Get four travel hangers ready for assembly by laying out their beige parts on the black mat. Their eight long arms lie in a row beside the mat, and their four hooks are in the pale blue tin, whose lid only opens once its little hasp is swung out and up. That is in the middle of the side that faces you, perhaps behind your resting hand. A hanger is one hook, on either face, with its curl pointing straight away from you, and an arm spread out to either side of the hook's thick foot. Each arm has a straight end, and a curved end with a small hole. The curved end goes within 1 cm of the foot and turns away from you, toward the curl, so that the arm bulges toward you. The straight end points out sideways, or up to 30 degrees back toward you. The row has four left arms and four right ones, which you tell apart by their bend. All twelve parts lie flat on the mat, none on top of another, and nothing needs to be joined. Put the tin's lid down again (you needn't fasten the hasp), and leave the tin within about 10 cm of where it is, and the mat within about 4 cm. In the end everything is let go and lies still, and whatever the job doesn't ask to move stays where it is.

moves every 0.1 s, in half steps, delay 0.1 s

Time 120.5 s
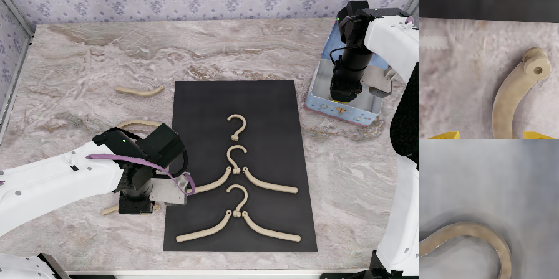C564 R580667365514599507474511404020 L457668300486599506501506400031

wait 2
L498512497495500503500
L492526491491500508500
L491532489487500510500
L491530489487500510500
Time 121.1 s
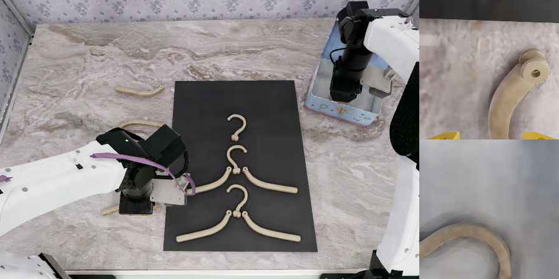C564 R580667365514599507474510404020 L456670299483599503501504400031

L493522492492500507500
L497516495494500506500
L497516495494500506500
L494516494494500506500
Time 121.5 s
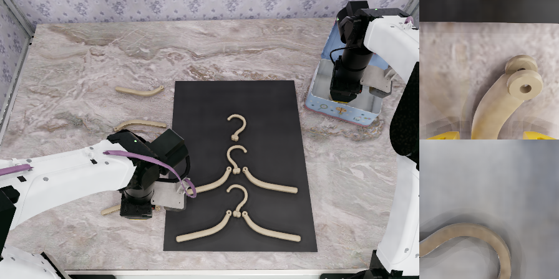C564 R580667365514599507474510404020 L455674297478598498501498400031

L499508498497500502469
L500504500500500500469
L503500501499500498488
L505498501501498497489
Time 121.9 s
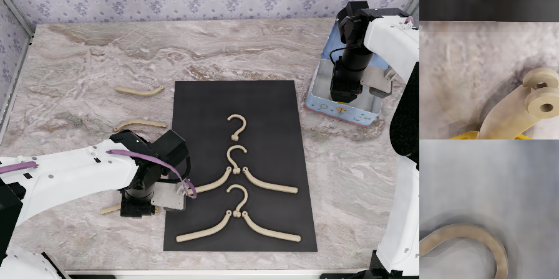C564 R580667365514599506474510404020 L454674297477597498501498400012

L509486507505500492489
L513476511510500489490
L528454523516496484490
L542434538521490480490
L541438536517490482490
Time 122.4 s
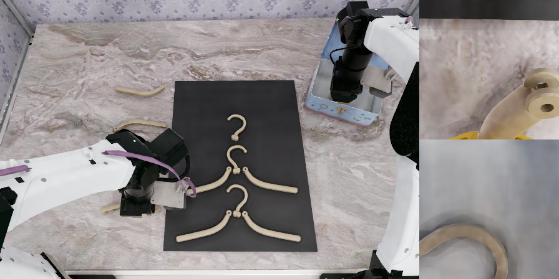C564 R580667365514599506474510404020 L455672298480598501501501400012

L555438544512482486490
L560444546505476490490
L563448546502472492490
L566462544498468492490
